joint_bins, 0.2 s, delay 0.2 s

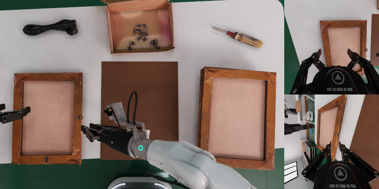R joints 70 -76 -64 71 -104 -41 116, 386 176 71, 16 74 -65, 15 -67 -73, 31. L joints -91 37 70 -29 72 65 -52, 458 428 60, 30 -25 -92, -10 -97 23, 102. Camera 447 -6 856, 7 -1 -100, 0 -100 1

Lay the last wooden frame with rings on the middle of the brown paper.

128 129 128 129 128 128 128 76 128 128 128 127 128 128 128 254
